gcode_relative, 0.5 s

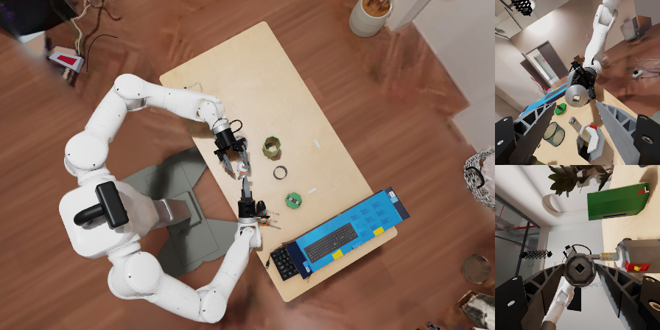R 426 -47 146, 37 91 17, 1 18 -98, 52. L 432 5 158, 1 -98 -21, -86 10 -49, 66. Camera 388 -162 1407, 6 12 -99, 90 -43 0

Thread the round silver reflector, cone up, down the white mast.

T1 G91 G1 X-1.1 Y1.7 Z-1.1 A0.7 B0.3 C0.3 S37.4
T2 G91 G1 X0.2 Y-0.1 Z0.3 A0.0 B0.0 C0.0 S67.5
